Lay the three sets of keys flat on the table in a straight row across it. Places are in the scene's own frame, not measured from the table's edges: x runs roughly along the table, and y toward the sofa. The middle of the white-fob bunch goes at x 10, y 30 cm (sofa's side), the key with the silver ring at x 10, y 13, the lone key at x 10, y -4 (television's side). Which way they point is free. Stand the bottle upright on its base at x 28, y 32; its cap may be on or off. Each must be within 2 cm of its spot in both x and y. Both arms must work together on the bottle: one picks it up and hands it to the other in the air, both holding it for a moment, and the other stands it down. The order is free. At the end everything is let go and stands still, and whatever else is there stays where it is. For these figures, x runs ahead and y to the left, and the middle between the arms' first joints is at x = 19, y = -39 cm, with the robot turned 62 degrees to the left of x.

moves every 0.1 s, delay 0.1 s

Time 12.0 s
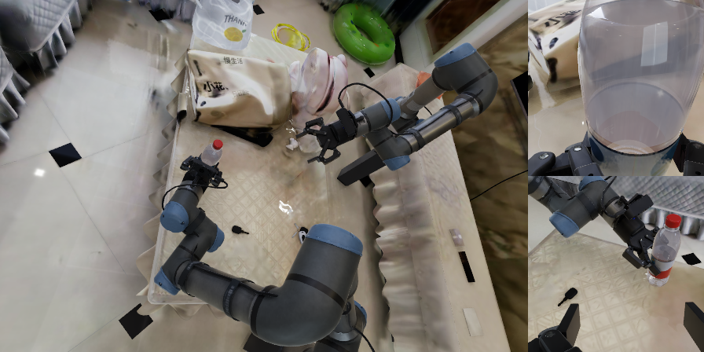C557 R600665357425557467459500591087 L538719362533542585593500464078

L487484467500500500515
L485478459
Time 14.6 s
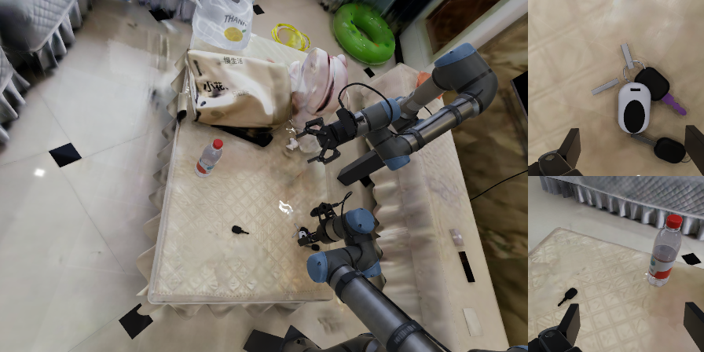C557 R600665357425557467459500591087 L643732299500600500593500537087

L500515499
L500507500
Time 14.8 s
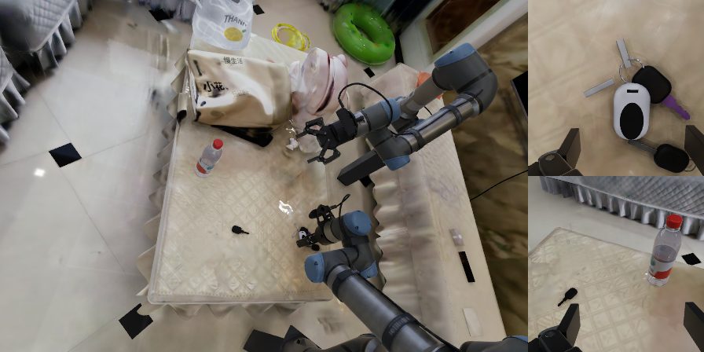C557 R600665357425557467459500591087 L643736299500600500593500537087

hold
hold
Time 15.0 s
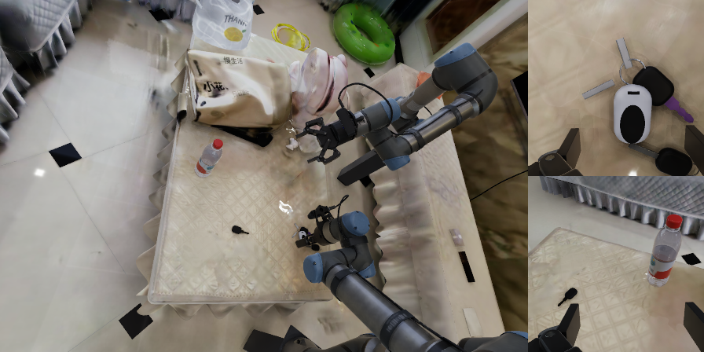C557 R600665357425557467459500591087 L643736299500600500593500537087

L499502503500502500460
L499505505500504500460
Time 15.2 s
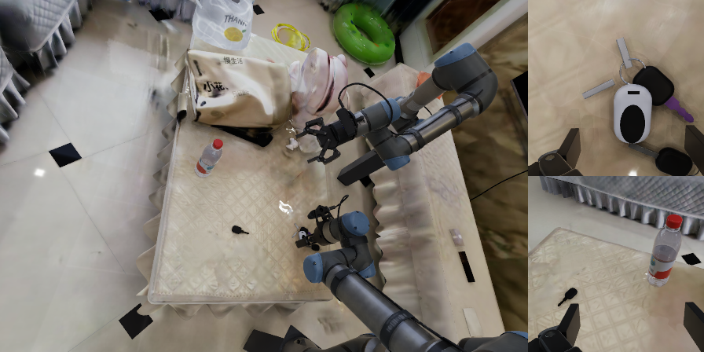C557 R600665357425557467459500591087 L643736299500600500593500537086

L499504505501504500460
L500502502501502500460
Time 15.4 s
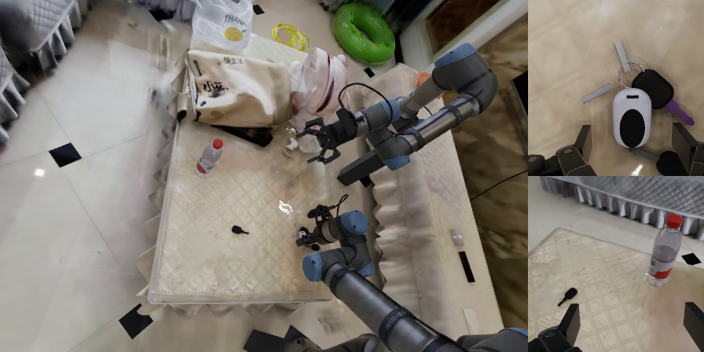C557 R600665357425557467459500591087 L643737300500600500594500533050

L500499501500500500460
L500499500500500500460
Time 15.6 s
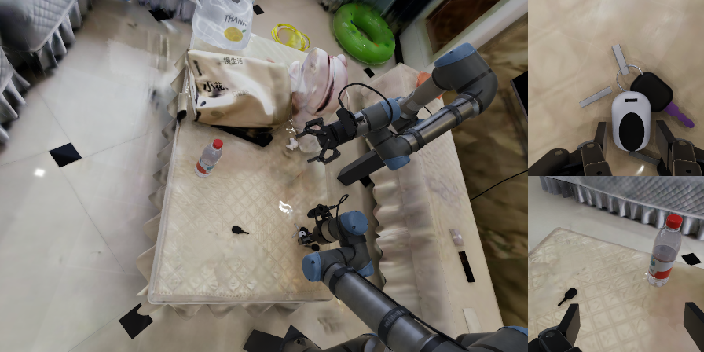C557 R600665357425557467459500591087 L643737300500600500594500533033

L500499500500500500467
L500500500500500500468
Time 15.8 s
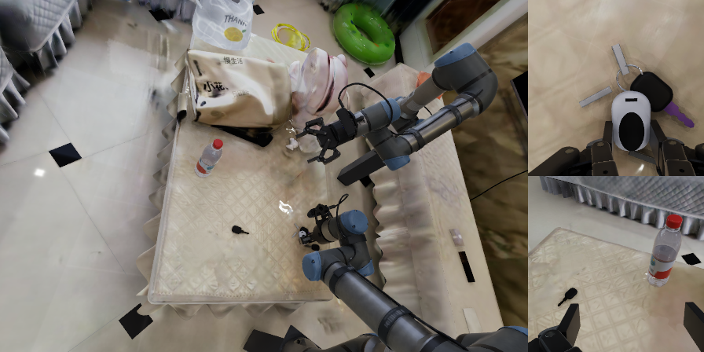C557 R600665357425557467459500591087 L643737300500600500594500533033

L499487500500500500468
L498473500
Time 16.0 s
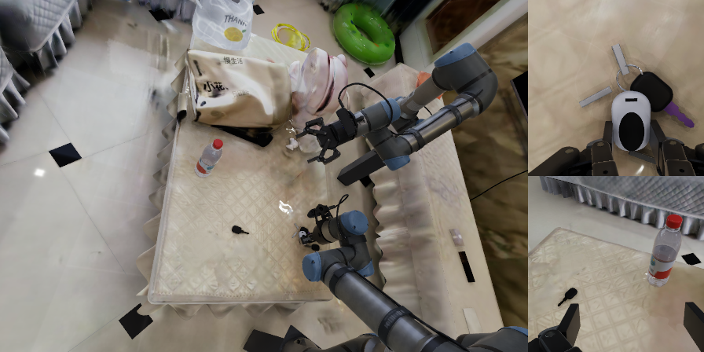C557 R600665357425557467459500591087 L643735300500600500594500533033

L479461502
L462460504500499500490
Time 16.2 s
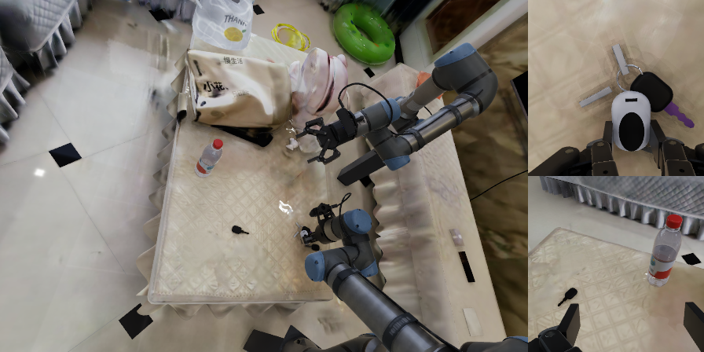C557 R600665357425557467459500591087 L641729300500600500594500533033

L439471506500495500490
L431483507500491500490
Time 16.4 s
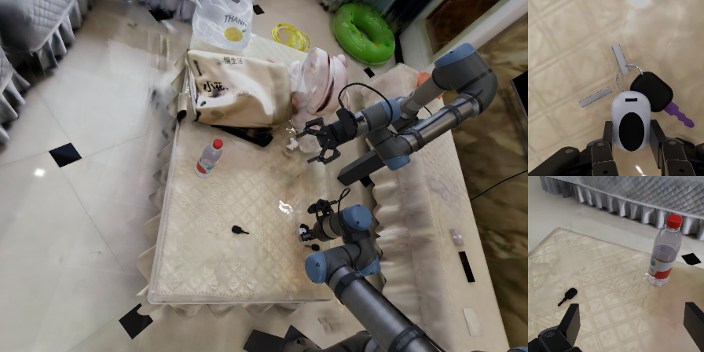C557 R600665357425557467459500591087 L632723301500600500594500535033

L423495506500488500490
L424498506500488500490
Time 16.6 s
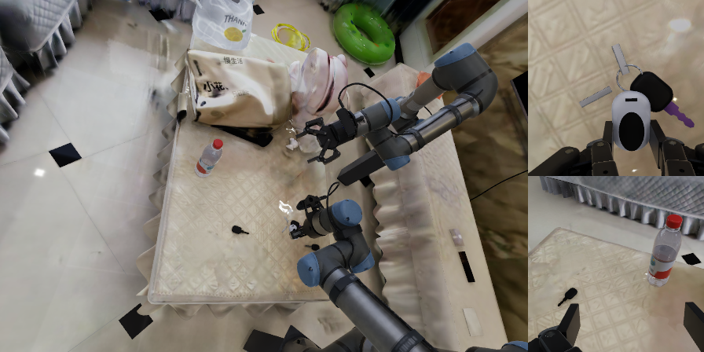C557 R600665357425557467459500591087 L618721302500600500591500542033

L423500506500487500490
L423499507500487500490
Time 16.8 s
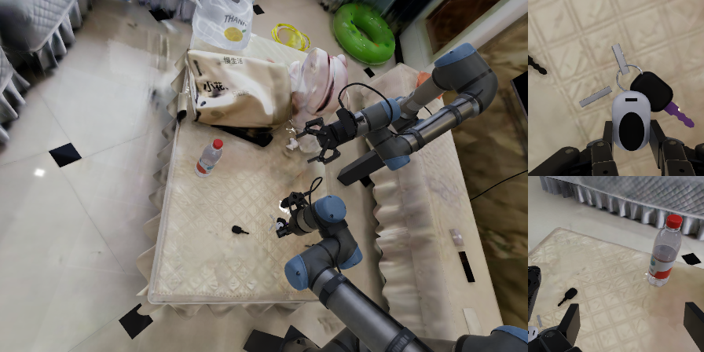C557 R600665357425557467459500591087 L604721303500600500587500549033

L423499506500487500490
L424499506500487500490
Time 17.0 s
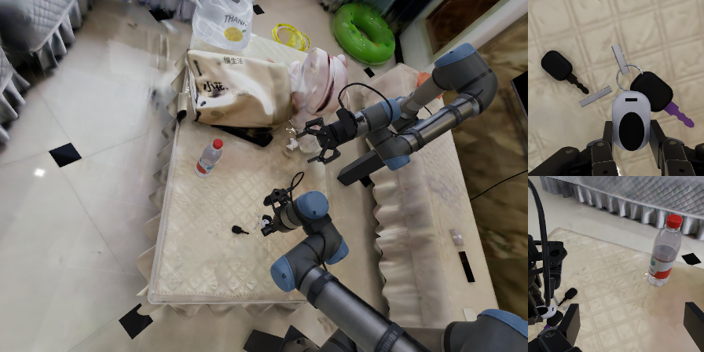C557 R600665357425557467459500591087 L590721305500600500583500556033

L424500506500487500490
L423500506500487500490
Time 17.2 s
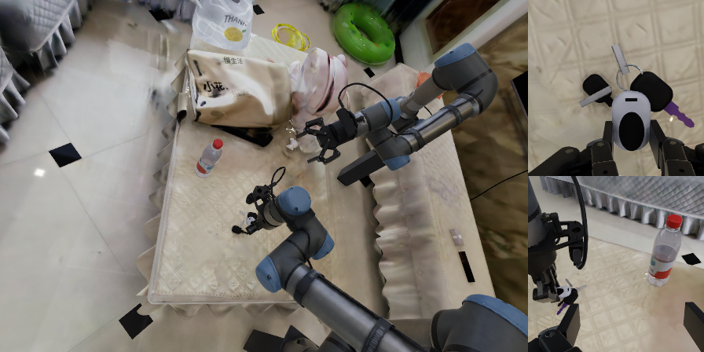C557 R600665357425557467459500591087 L577721306500600500578500562033

L424502506500488500490
L425503506500488500490
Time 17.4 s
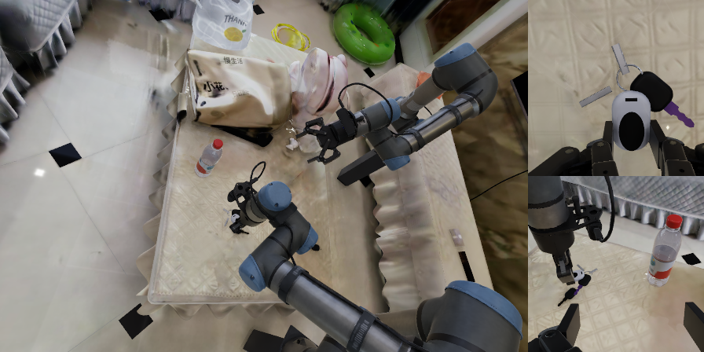C557 R600665357425557467459500591087 L559721307500600500572500570033

L435512505500492500490
L444520504500495500490
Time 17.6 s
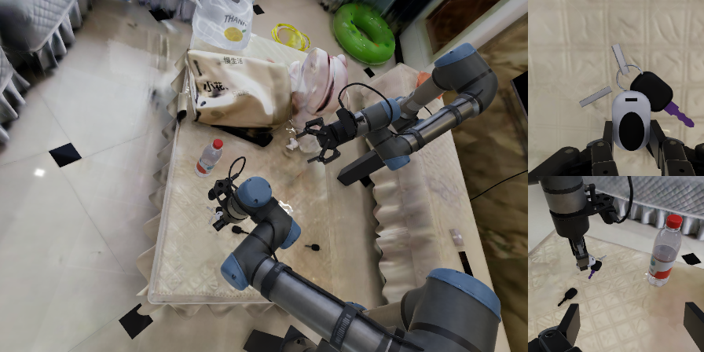C557 R600665357425557467459500591087 L550722308500600500568500573033

L465530502
L478533502
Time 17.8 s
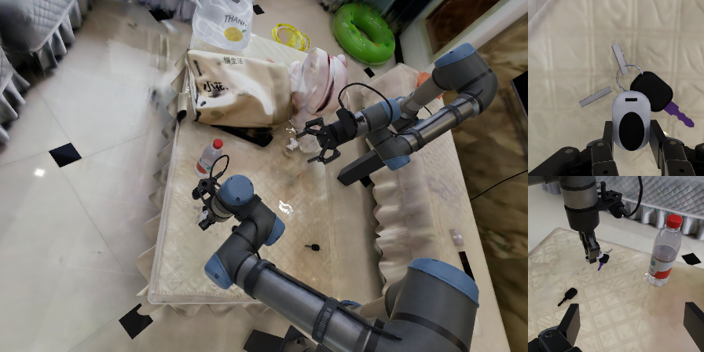C557 R600665357425557467459500591087 L541729309500600500567500574033

L493529500
L497523500
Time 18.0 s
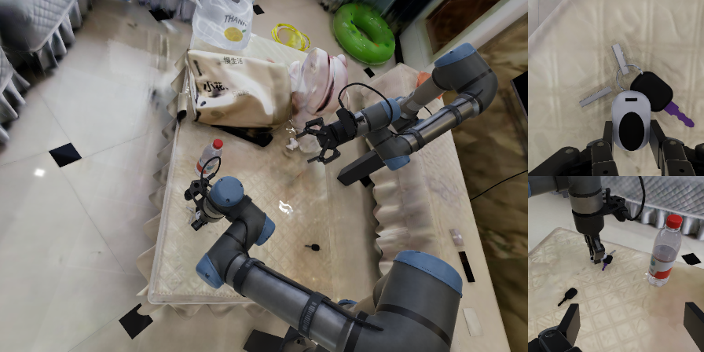C557 R600665357425557467459500591087 L540733309500600500567500574033

L501512499
L500506500
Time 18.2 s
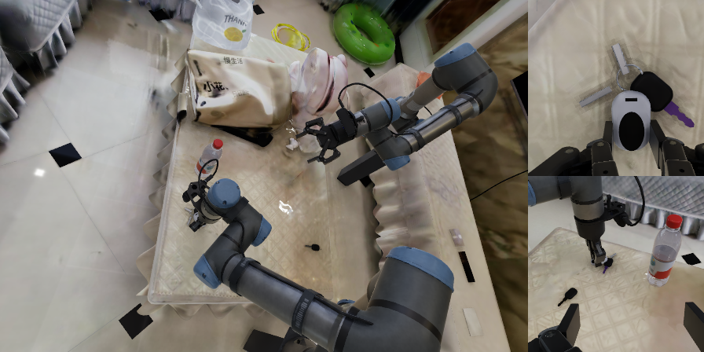C557 R600665357425557467459500591087 L540736309500600500567500574033

hold
hold
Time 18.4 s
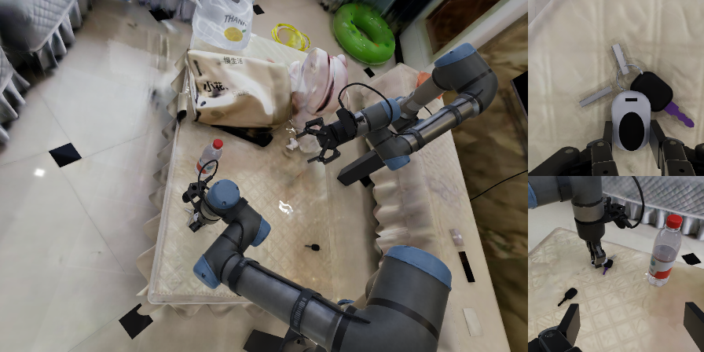C557 R600665357425557467459500591087 L540736309500600500567500574033

hold
L500499500500500500540
L500499500500500500540
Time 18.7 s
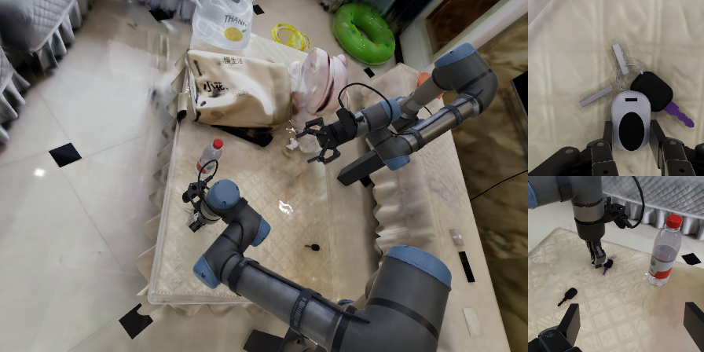C557 R600665357425557467459500591087 L540736309500600500567500574033

L501487500500500500540
L501475500500499500540
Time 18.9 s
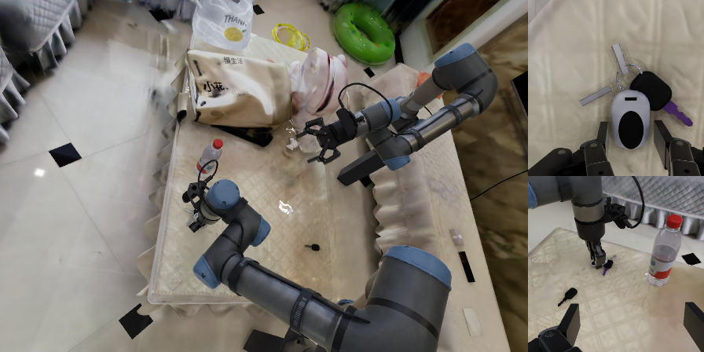C557 R600665357425557467459500591087 L540735309500600500567500574053

L516464498500491500534
L531463496500483500522
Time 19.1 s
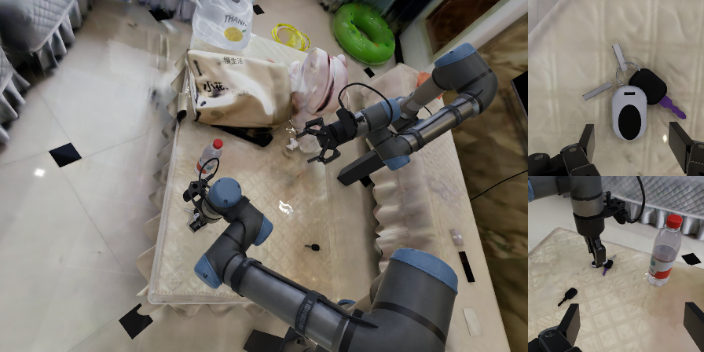C557 R600665357425557467459500591087 L541729309500600500566500576077

L552477492500475500510
L561493491500472500500
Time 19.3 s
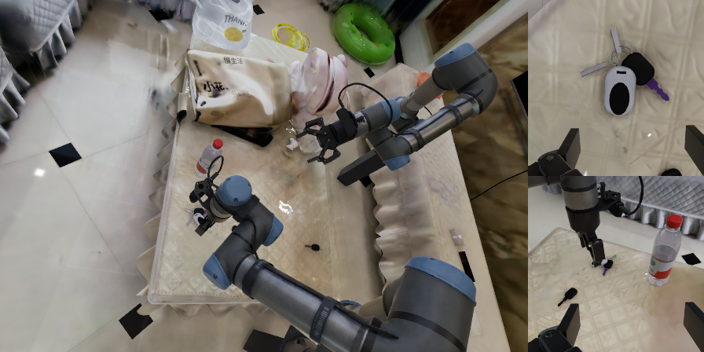C557 R600665357425557467459500591087 L552723307500600500550500587087

L561511491500473500500
L554516493500475500500
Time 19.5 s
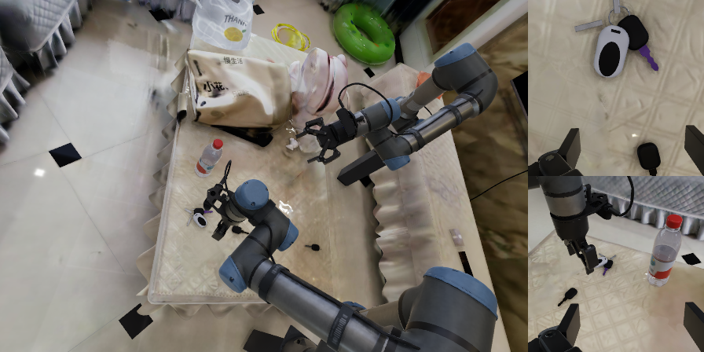C557 R600665357425557467459500591087 L561724306500600500537500593087

L537525494500483500500
L526528496500489500500
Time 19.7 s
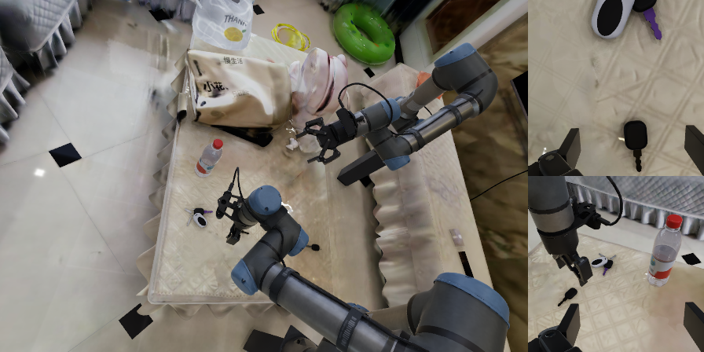C557 R600665357425557467459500591087 L569728305500600500525500597087

L511527498500497500500
L506523499
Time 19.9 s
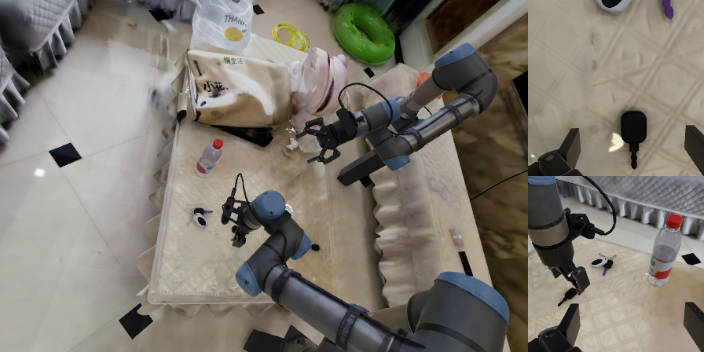C557 R600665357425557467459500591087 L571734304500600500522500598087

L501513500
L501506499
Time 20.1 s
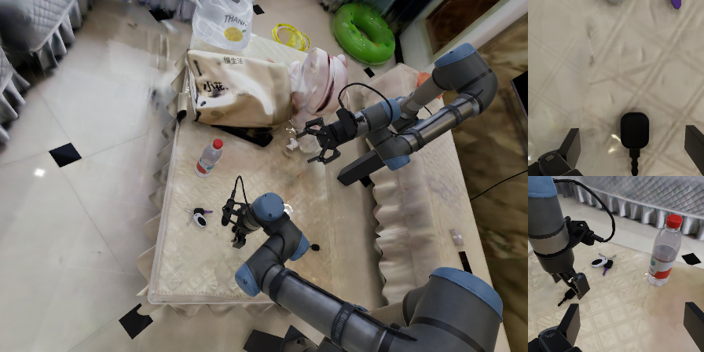C557 R600665357425557467459500591087 L571737304500600500522500598087

hold
hold
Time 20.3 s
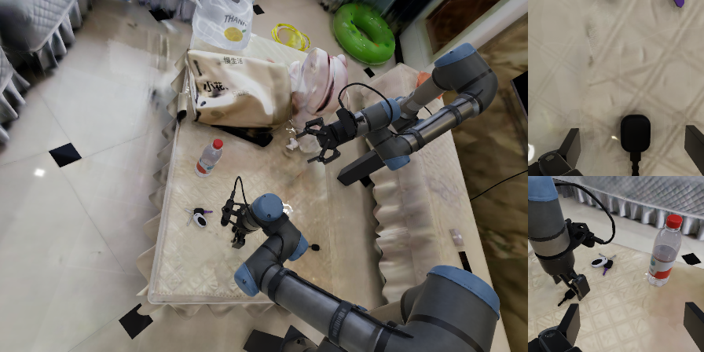C557 R600665357425557467459500591087 L572737304500600500522500598087

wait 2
L502500502500499500460
L503500504500498500460
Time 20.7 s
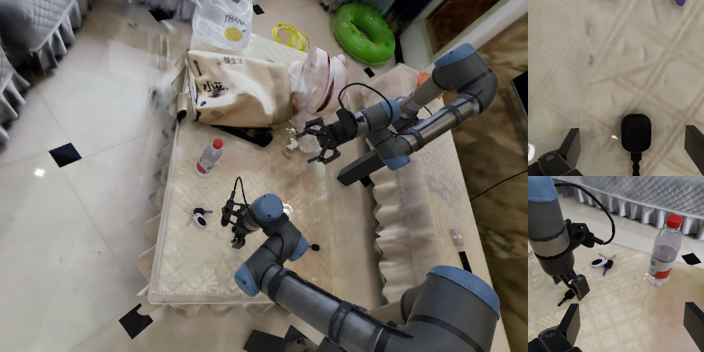C557 R600665357425557467459500591087 L572737304500600500522500598086

L503500504500498500460
L501500502500499500460
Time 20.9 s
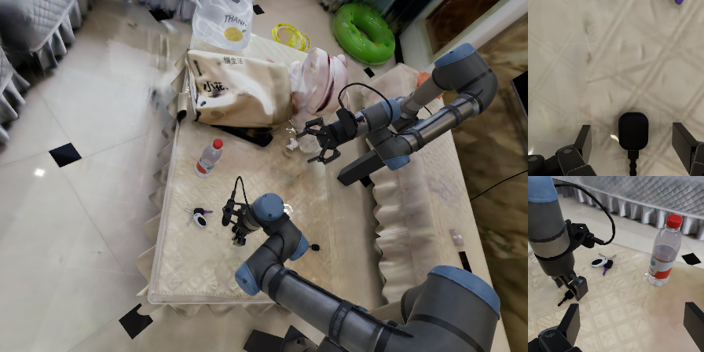C557 R600665357425557467459500591087 L572737305500600500520500598055

L500500500500500500460
L500500500500500500460
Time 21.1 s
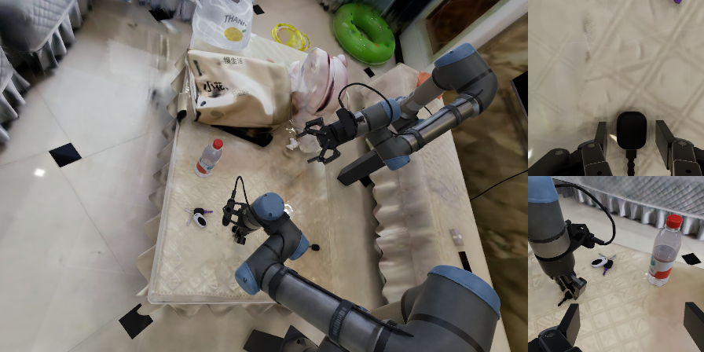C557 R600665357425557467459500591087 L572737305500600500520500598030

L500500500500500500470
L500500500500500500474
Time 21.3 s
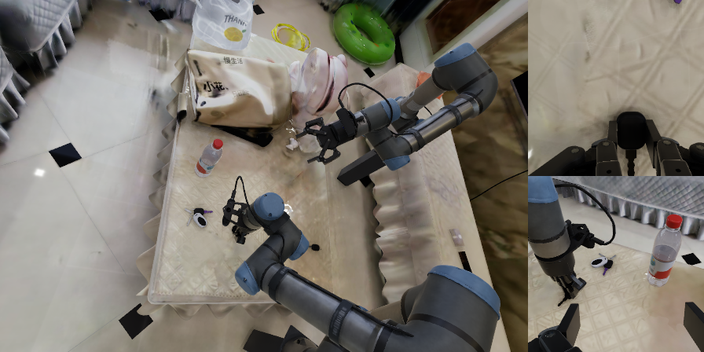C557 R600665357425557467459500591087 L572737305500600500520500598026

L501487500500500500474
L502474500500500500474
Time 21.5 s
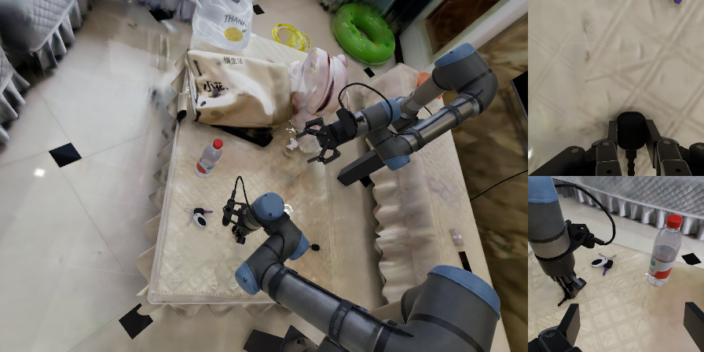C557 R600665357425557467459500591087 L573736305500600500520500598026

L519461501
L535460500
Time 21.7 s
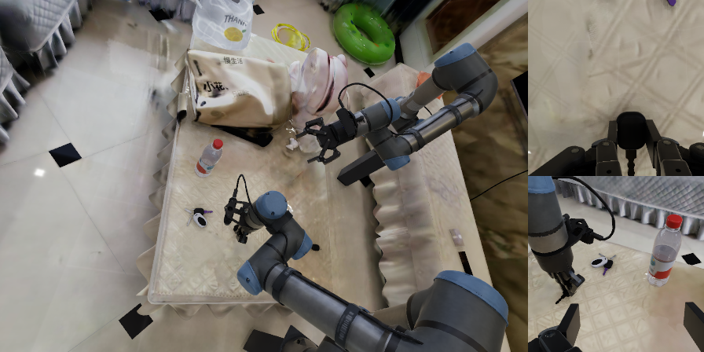C557 R600665357425557467459500591087 L574730305500600500520500598026

L558471500500499501490
L567483499500498500490
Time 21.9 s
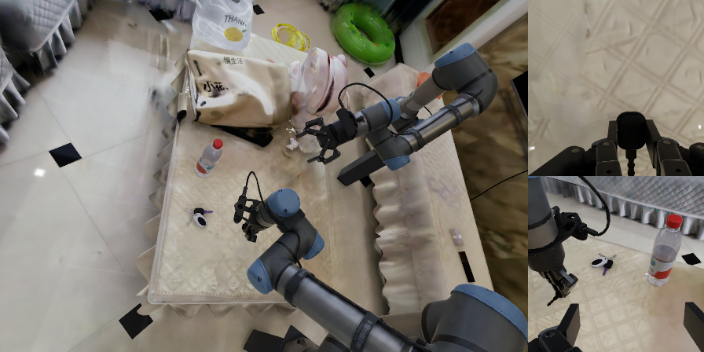C557 R600665357425557467459500591087 L583723305500600500520500598026

L574497499
L573501499500498500490
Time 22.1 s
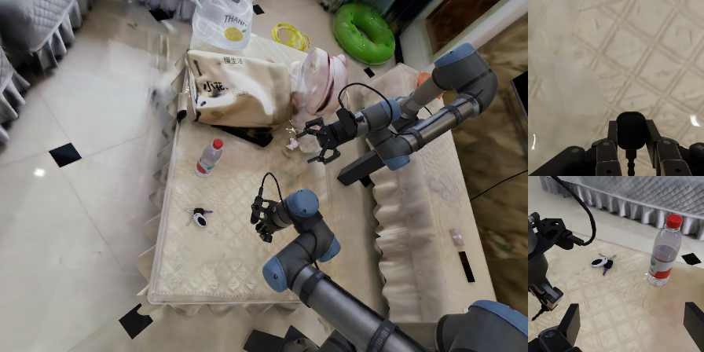C557 R600665357425557467459500591087 L600722305500600500519500598026

L564513499
L554520500500498500490
